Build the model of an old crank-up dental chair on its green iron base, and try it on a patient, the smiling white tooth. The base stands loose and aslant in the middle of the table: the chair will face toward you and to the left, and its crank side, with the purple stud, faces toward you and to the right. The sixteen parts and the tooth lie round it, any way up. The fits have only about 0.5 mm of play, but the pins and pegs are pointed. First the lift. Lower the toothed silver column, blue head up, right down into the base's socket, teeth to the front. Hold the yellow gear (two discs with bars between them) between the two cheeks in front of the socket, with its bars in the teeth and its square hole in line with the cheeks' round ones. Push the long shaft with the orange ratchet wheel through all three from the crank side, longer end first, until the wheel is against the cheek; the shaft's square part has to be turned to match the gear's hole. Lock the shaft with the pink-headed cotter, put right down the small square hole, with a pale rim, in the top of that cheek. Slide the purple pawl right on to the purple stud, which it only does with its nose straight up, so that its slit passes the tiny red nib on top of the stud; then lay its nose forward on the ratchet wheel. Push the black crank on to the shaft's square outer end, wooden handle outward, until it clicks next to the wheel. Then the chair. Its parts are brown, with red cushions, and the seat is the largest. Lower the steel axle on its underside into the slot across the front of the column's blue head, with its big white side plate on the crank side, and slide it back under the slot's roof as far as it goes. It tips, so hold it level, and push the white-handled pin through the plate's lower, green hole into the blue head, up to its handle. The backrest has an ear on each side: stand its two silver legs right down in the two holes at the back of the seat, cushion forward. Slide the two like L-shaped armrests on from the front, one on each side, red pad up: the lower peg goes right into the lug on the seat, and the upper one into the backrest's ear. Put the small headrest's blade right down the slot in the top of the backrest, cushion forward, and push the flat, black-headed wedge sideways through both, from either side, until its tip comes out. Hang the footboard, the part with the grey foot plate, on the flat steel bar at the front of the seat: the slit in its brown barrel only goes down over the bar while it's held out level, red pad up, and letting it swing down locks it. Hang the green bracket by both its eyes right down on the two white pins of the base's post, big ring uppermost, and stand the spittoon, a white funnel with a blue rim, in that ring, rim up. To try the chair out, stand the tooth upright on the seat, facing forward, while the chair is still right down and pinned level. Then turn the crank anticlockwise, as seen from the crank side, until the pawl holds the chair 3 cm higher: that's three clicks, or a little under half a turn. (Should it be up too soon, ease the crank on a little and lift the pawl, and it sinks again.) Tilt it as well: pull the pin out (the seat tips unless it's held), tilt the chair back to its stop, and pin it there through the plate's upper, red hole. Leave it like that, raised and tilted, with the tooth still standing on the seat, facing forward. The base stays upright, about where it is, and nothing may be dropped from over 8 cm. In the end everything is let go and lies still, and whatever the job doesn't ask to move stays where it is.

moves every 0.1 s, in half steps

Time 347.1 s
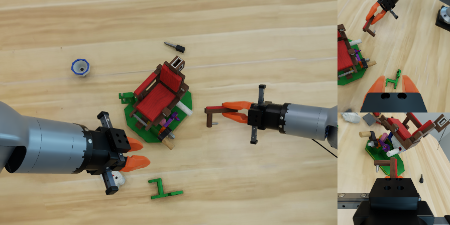C573 R529668304417547530501556417014 L489628269562578507461523589023

R488478486518494500490
R486476484520494501490
R486478482518494500490
R493486489510496501490
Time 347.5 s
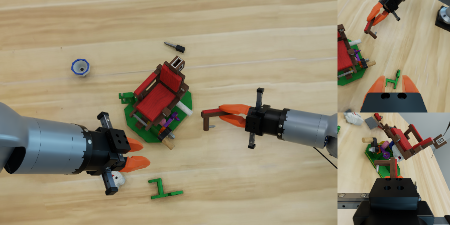C573 R527664301416543533504566425014 L489628268562578507461523589023

R493486489510496499490
R489480489514496500490
R484476484516496500490
R486478482514496500490
